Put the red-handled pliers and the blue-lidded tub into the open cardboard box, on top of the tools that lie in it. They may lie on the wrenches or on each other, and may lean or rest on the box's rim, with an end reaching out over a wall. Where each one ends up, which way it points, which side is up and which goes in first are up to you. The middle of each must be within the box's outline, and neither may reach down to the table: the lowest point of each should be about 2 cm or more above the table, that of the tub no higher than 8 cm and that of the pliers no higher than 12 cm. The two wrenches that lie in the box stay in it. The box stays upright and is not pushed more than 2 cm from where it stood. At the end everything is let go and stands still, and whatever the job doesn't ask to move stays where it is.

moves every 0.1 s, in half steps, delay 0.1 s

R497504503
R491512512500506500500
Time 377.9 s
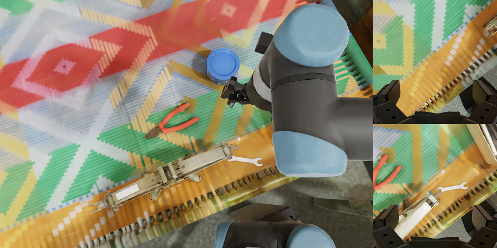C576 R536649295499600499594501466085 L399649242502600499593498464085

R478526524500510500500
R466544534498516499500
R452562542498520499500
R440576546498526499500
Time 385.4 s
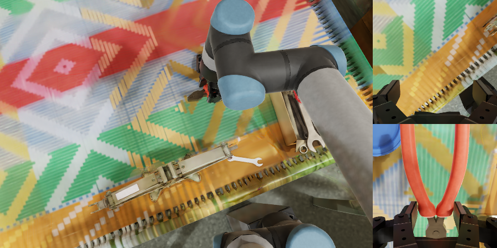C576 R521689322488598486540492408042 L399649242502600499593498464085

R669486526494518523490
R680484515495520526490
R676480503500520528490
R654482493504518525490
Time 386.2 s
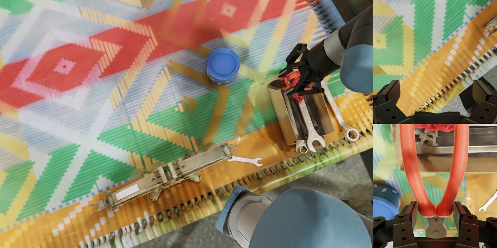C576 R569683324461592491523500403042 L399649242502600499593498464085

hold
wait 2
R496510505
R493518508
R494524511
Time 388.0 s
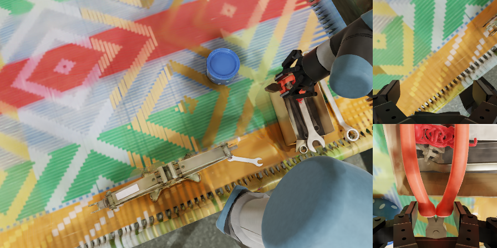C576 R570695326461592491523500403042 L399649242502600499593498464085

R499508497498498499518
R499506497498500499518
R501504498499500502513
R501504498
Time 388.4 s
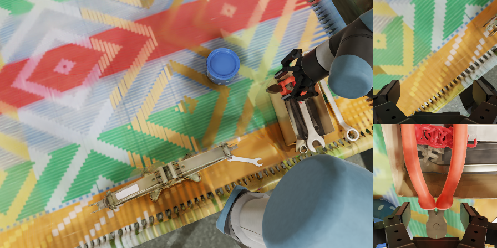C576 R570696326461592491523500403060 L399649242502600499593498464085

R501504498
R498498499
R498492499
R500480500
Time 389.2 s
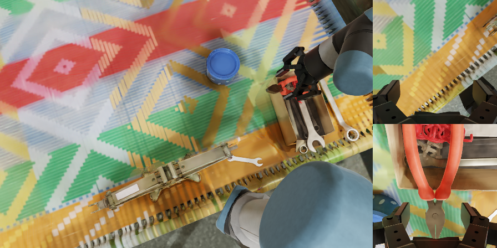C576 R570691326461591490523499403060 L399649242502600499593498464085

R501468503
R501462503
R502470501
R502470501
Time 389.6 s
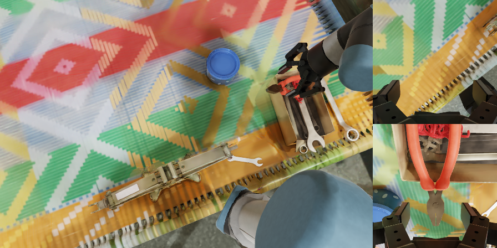C576 R570686326461591490523499403060 L399649242502600499593498464085

R502468501
R501462503
R502470501
R502482501
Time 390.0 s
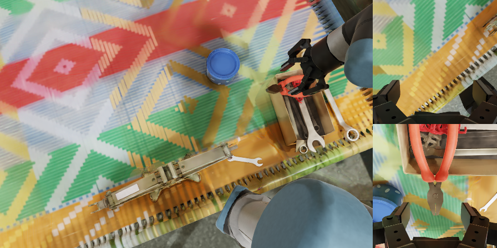C576 R570681326461591490523499403060 L399649242502600499593498464085

R502492501
R501494503
R501494503
hold
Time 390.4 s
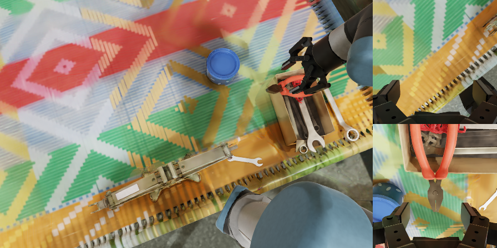C576 R570680326461591490523500403060 L399649242502600499593498464085

hold
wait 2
R497502503503498499500
R492508510506488500500
R483516522513472500500
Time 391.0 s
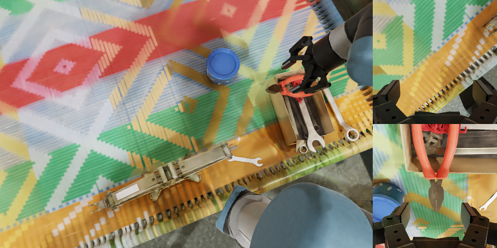C576 R569680327461592491525501403060 L399649242502600499593498464085

R475526533519458501500
R464534544525446501500
R456540550530438500500
R446544553532430501500
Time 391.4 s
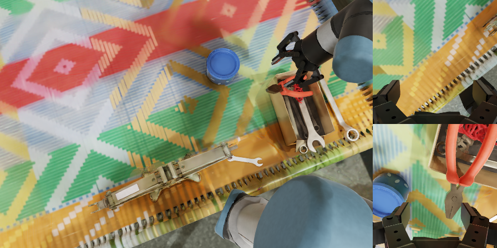C576 R564685334464593493554515417060 L399649242502600499593498464085

R442546553533428502500
R436548551533426502500
R436546547533428502500
R434546540530432500500
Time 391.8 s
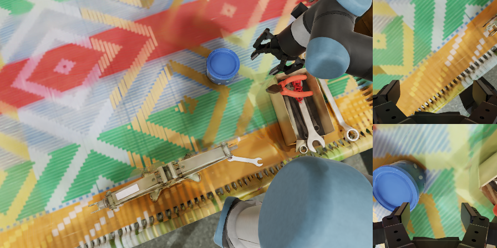C576 R553692344466594498584530456060 L399649242502600499593498464085

R439542533526438499500
R446538525522448499500
R457528518517460500500
R473520509510476502500
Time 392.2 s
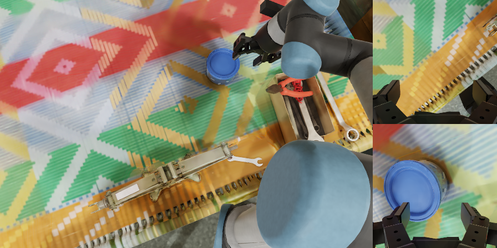C576 R543698350466594501594534492060 L399649242502600499593498464085

R487514501504490501500
R496510499
R497508497
R497508497
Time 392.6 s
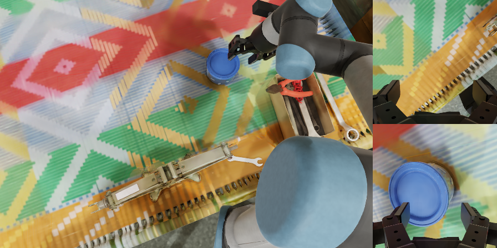C576 R542699350466594502594534497060 L399649242502600499593498464085

R497508497
R499508497
R499506497
R499504497
hold
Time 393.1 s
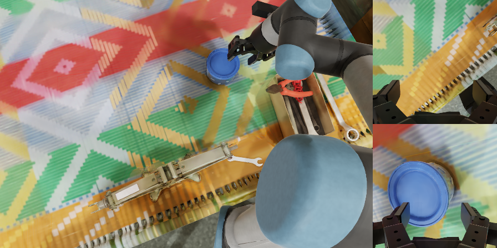C576 R542700350466594501594534497060 L399649242502600499593498464085

hold
hold
R501510503500500500477
R502518505500500500477
R502516505500500500478
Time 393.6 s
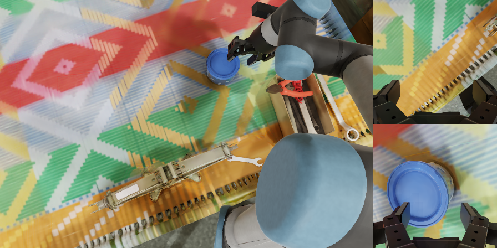C576 R542701350466594501594534497045 L399649242502600499593498464085

R503516503500500500492
R503518503
R503516503
R501514503
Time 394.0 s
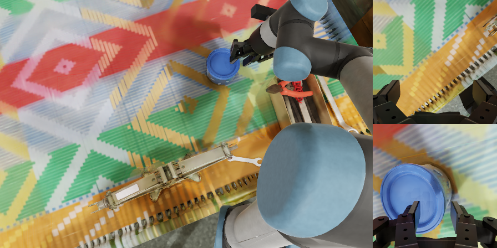C576 R542704351466594501594534497037 L399649242502600499593498464085

R502514501
R502516501
R500512500
R500512500
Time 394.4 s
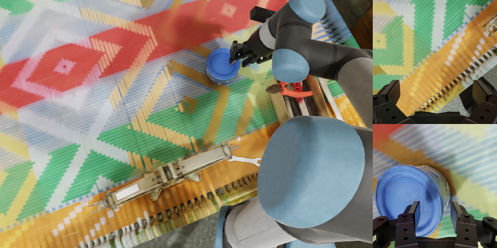C576 R542707351466594501594534497037 L399649242502600499593498464085

R501510498
R503508499
R502502501500500500463
R502500501500500500463
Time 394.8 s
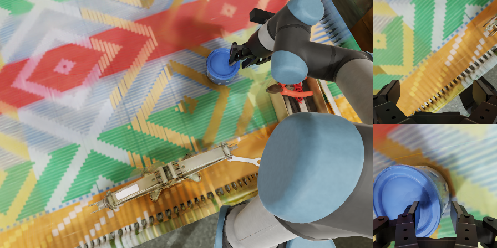C576 R542708351466594501594534497036 L399649242502600499593498464085

R500500500500500500464
R502500501500500500479
R500500500500500500483
R500500500500500500484
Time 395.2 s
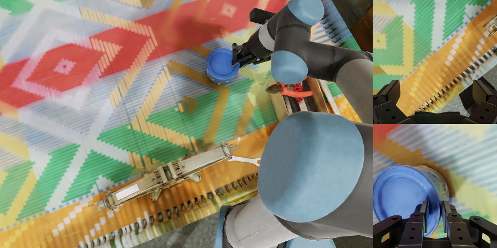C576 R542708351466594501594534497016 L399649242502600499593498464085

R500500500499500497484
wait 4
R501496498
R501490498
R503480499
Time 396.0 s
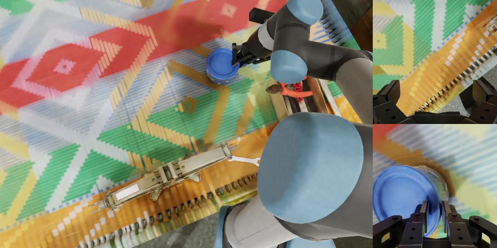C576 R542708351466594501594534496016 L399649242502600499593498464085

R502470501
R501468503
R501478503
R502488505
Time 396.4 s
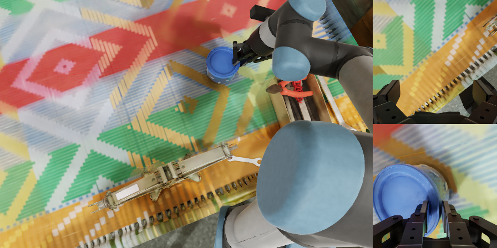C576 R542704351466594500594534496016 L399649242502600499593498464085

R502492505
R503492503
R501494503
R501494503
R501496503
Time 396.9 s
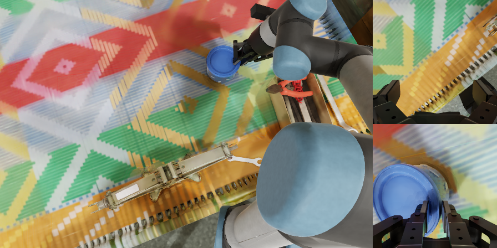C576 R542703351466594500594534496016 L399649242502600499593498464085

R502496501
hold
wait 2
R508490501
R532466499
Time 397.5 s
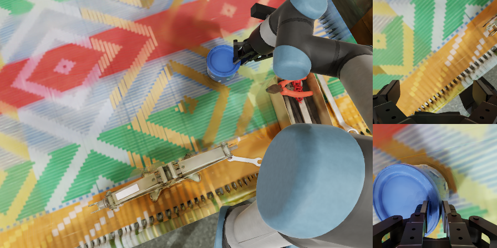C576 R542703351466594501594534496016 L399649242502600499593498464085

R564432494
R591400485497500501490
R602382472
R600374460497500503490
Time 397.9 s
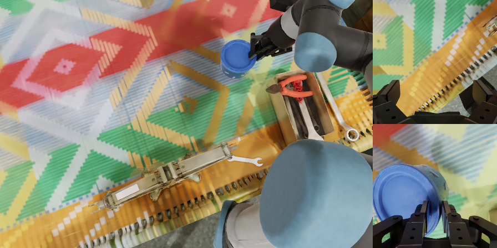C576 R557687348466594499594534496016 L399649242502600499593498464085

R588384453
R567402457
R541438468
R518472485
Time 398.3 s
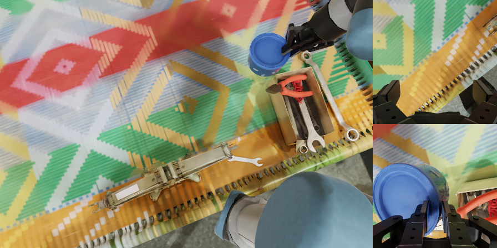C576 R570669341465594499594535496015 L399649242502600499593498464085

R506494496
hold
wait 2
R519504488499500502490
R567516452497500503490
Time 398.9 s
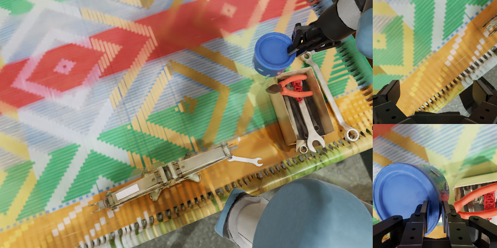C576 R571668340465594499594535496015 L399649242502600499593498464085

R621530404497500508490
R645540362498500512490
R634542345500500517490
R599536358501500515490
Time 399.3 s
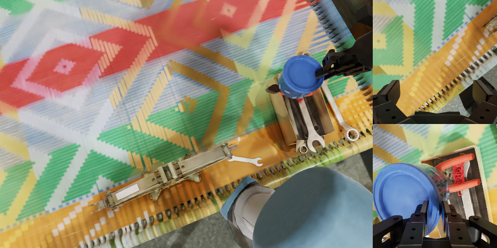C576 R594674318459591497591541495015 L399649242502600499593498464085

R558526400502500511490
R521512454
R502506488
R496502499
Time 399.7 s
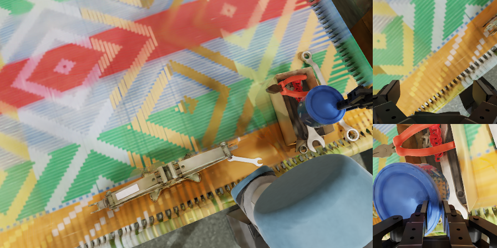C576 R602677306454589499589545496015 L399649242502600499593498464085

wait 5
R500510500
R500518500
R500524500
R500524500
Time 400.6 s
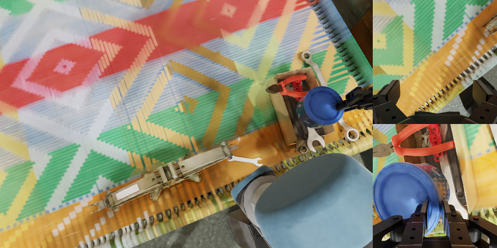C576 R602679306454589499589546496015 L399649242502600499593498464085

R503524499
R503526499
R502526501
R500526500
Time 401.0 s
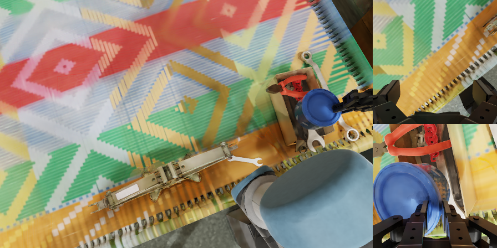C576 R602683306454589499589546496015 L399649242502600499593498464085

R500526500
R500530500
R500530500
R500530500
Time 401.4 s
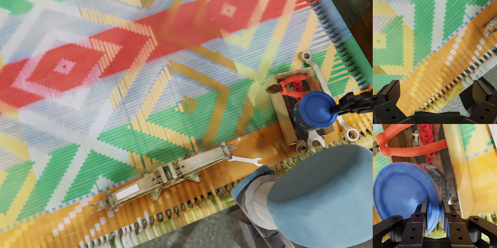C576 R602688306454589499589545496015 L399649242502600499593498464085

R500520500
R500520500
R500520500
R500522500
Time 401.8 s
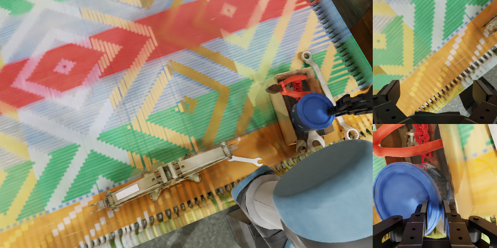C576 R602691306454589499589546496015 L399649242502600499593498464085

R500518500
R500514500
R500510500
R500508500
